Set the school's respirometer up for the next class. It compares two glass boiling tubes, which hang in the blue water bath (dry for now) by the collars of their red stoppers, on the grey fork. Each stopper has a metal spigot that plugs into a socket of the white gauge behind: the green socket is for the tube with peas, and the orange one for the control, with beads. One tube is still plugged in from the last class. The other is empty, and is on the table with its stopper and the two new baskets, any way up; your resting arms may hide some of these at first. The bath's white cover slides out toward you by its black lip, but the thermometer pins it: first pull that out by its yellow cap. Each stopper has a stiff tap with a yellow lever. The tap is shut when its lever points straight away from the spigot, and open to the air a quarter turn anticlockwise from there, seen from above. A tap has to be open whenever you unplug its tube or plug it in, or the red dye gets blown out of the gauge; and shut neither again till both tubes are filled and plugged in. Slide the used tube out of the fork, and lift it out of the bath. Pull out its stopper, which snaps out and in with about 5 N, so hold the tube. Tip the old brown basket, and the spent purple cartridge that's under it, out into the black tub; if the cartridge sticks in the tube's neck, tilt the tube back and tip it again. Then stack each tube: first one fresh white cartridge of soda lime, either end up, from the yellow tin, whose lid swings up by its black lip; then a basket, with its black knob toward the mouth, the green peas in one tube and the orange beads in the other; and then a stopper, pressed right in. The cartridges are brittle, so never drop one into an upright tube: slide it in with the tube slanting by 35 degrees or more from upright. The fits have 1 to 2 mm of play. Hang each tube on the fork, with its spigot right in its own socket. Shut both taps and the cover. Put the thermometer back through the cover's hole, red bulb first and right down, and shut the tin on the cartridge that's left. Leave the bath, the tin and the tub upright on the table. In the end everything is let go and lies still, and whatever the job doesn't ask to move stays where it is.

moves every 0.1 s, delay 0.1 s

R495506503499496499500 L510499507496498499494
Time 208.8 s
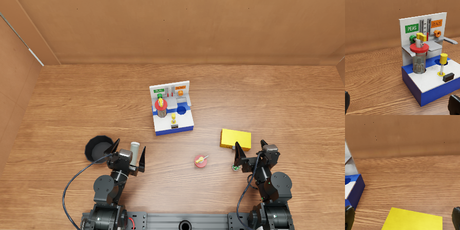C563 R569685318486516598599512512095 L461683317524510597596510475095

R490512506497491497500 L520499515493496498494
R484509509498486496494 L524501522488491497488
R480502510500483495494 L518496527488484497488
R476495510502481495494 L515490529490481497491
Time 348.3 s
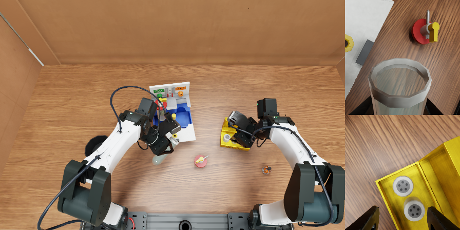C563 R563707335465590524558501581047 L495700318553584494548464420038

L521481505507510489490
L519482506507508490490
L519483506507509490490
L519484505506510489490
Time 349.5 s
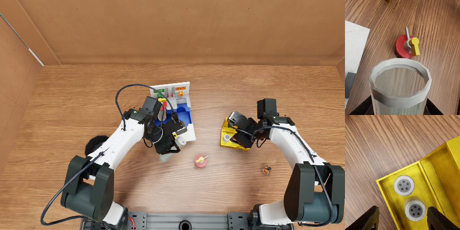C563 R563708334465590524558501581047 L503697318564577490528465411038

L502497501
hold
hold
hold
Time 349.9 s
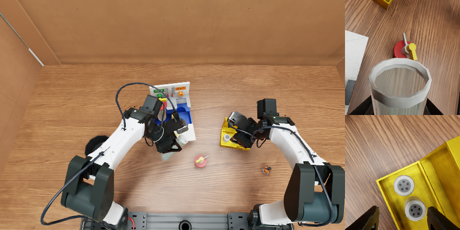C563 R563708334465590524558501581047 L504696318565575490526465410038

R497506502
R495512504
R492519504
R490521503
R491519502
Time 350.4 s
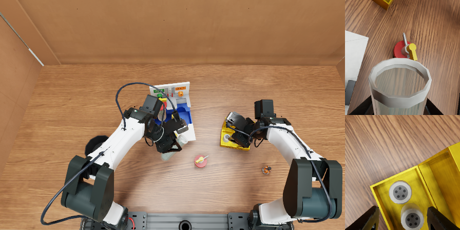C563 R561712336465590525557499582047 L504696318565575490526465410038

R494514501498502500500
R495512501498502500500
R495510501
R495510501
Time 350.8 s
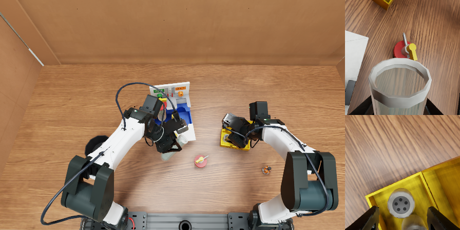C563 R559716337465590525557500582047 L504696318565575490526465410038

R496509501
R496509501
R497506500
R497506499
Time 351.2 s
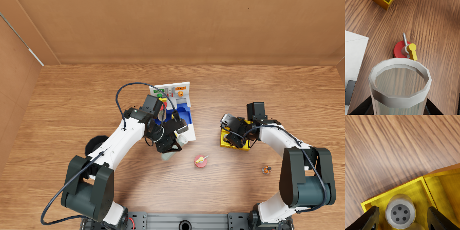C563 R558719338465590525557500582047 L504696318565575490526465410038

R497505500
R497504500
R498503499
R499502500
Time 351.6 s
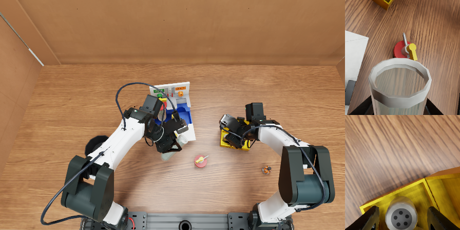C563 R558720338465590525557500582047 L504696318565575490526465410038

R499501500
R499501500
R499501500
hold
hold
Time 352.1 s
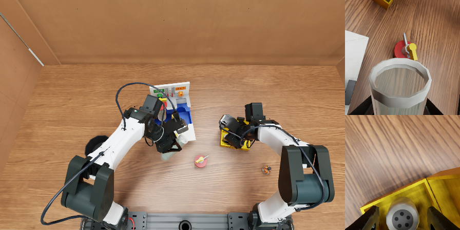C563 R558721338465590524558501582047 L504696318565575490526466410038

hold
hold
R500499500500500500495
R500499500500500500495
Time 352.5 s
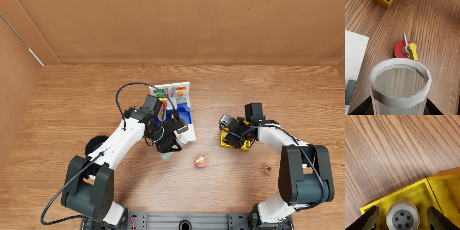C563 R558721338465591524558501581046 L504696318565575490526466410038

R500499500500500500494
R499499501500500500494
R500499500500500500494
R500499500500500500494
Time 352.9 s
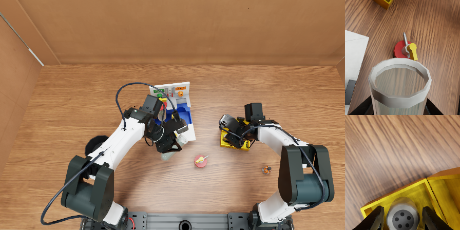C563 R558721338465591524558501581037 L504696318565575490526466410038

R500499501500500500494
R500499501500500500494
R500499501500500500494
R500499501500500500494
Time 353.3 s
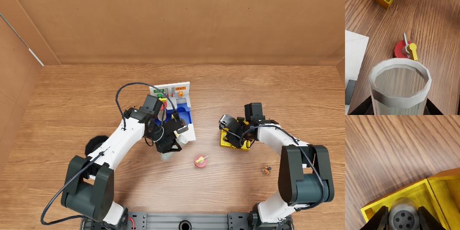C563 R558721338465591524558501581030 L504696318565575490526466410038

R500499501501500500495
R500499501501500500495
R500486505503500500507
R500473510505500501500
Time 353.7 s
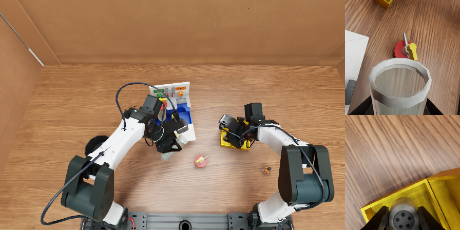C563 R558721338465591524558501581029 L504696318565575490526466410038

R495460509505499504500
R489448509506498507500
R479448505501497513500
R469454501496496518500
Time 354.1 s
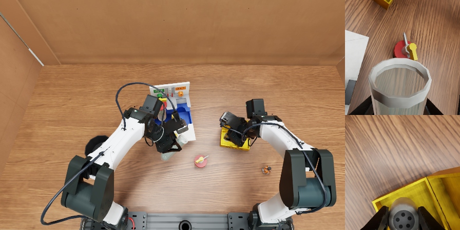C563 R557714337463591520558505582029 L504696318565575490526466410038

R462458498494495521500
R459459497493494523500
R458461496492494525500
R458462495492494526500
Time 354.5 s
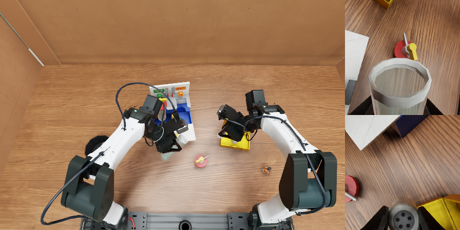C563 R547702336448585511552521583029 L504696318565575490526466410038

R458461494491494526500
R457459493491494526500
R458458494491494526500
R459458493490495527500
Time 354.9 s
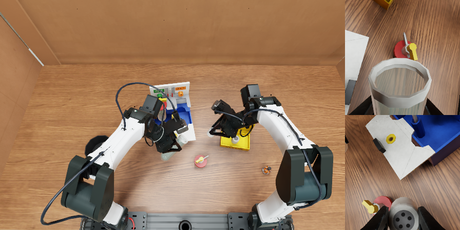C563 R538694334432574501543538582029 L504696318565575490526466410038

R458457493489495528500
R457455491488494528500
R461461489490495525500
R468469488494496521500
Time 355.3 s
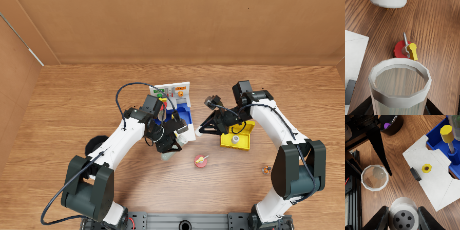C563 R524684331417554487525558578029 L504696318565575490526466410038

R475476488495498517500
R485483491496499513500
R490491490495499508500
R493495492497500506500
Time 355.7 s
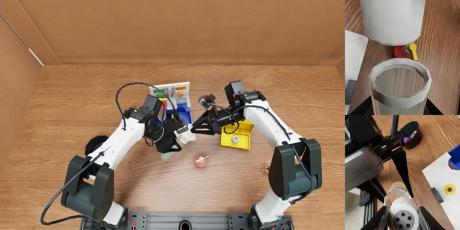C563 R517680329411543483516564575029 L504696318565575490526466410038

R492498492498500505500
R494499491497500504500
R494498491498499504500
R496495493499499504500
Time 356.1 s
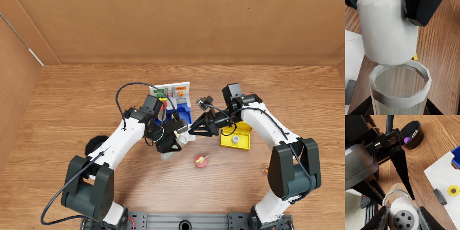C563 R515682329411541483516566574029 L504696318565575490526466410038

R496496494499499503500
R496498494
R497498494
R498497494
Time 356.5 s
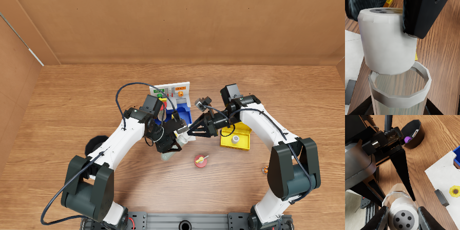C563 R514683328411541482516566573029 L504696318565575490526466410038

R499495496
R499495496500500503500
R499495496501500503500
R499495496501500503500
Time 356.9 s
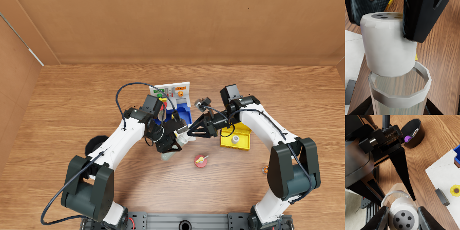C563 R514684328411541482516567573029 L504696318565575490526466410038

R499493496
R499491497501499503500
R499492498
R499495499
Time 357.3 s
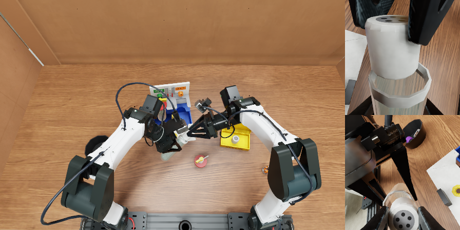C563 R513683327410540482515567573029 L504696318565575490526466410038

R500497499
hold
hold
hold
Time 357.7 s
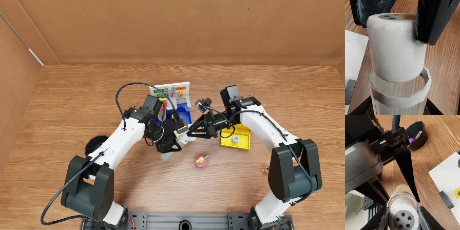C563 R513682327410539482514567573029 L504696318565575490526466410038

hold
R499501499
R498503498
R497504496
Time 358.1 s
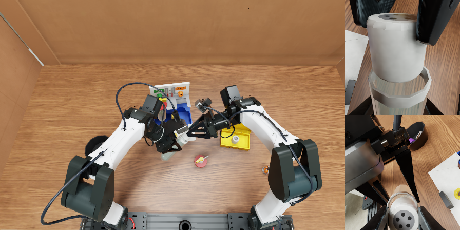C563 R513682327410539482513566574029 L504696318565575490526466410038

R496505495
R497505497
R499504498498502499500
R500504499
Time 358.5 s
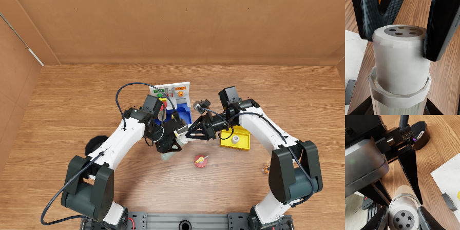C563 R512683326410539482512565575029 L504696318565575490526466410038

R500504499497501499500
R500504499497501499500
R500504500
R500504499
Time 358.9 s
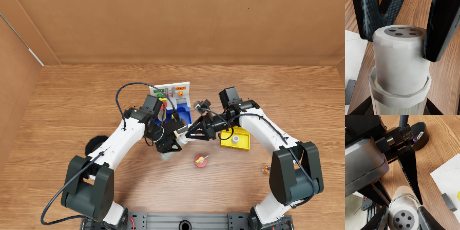C563 R512683326409538482513565575029 L504696318565575490526466410038

R500504499
R500503500
R500502500
hold
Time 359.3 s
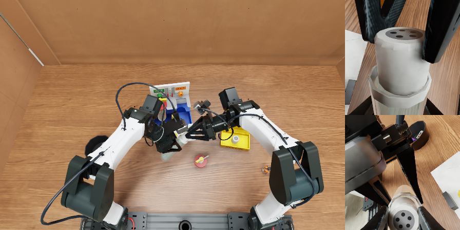C563 R512683325409539482514567573029 L504696318565575490526466410038

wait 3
R498503499
R496505498
R495505497
R496504497
R498502499
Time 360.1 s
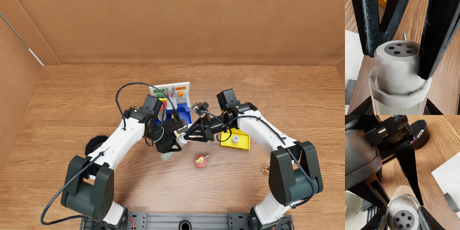C563 R510685325409538481513566574029 L504696318565575490526466410038

hold
R501498501
R501498501
R501498501
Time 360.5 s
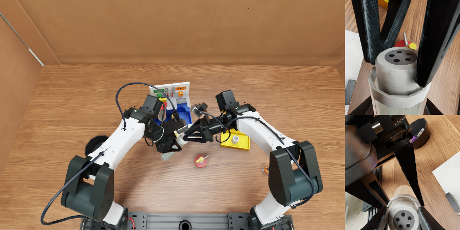C563 R510686324409538481513567573029 L504696318565575490526466410038

R501498501
R501498501
R501498501
R501498501
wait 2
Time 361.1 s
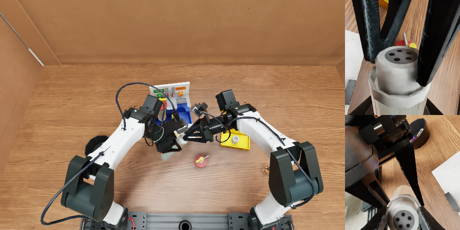C563 R510685324410539482514567573029 L504696318565575490526466410038

hold
hold
R501500501501500500517
R500500501501500500517
R500500500500500500509
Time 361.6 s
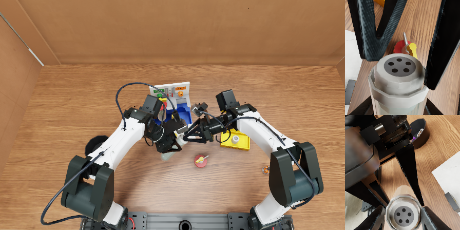C563 R510685324410539482514567573041 L504696318565575490526466410038

hold
hold
hold
R509497508501501499500 L498501497500499501490
